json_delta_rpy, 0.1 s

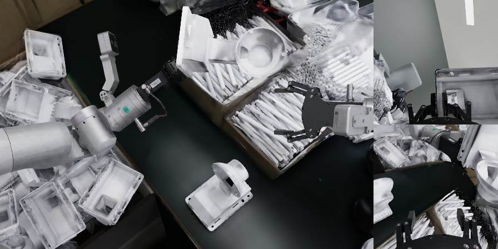R 491 42 257, -20 88 -43, 71 44 56, 70. L 505 230 288, 81 -47 36, -43 -5 90, 10. Camera 124 37 882, 37 21 -90, 50 -87 0

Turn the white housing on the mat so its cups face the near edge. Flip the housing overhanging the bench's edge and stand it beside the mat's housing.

{"right": {"position": {"x": 5.8, "y": -0.1, "z": 5.9}, "rotation": {"roll": 3.0, "pitch": 1.6, "yaw": -1.5}, "grip": 1.00}, "left": {"grip": 0.00}}
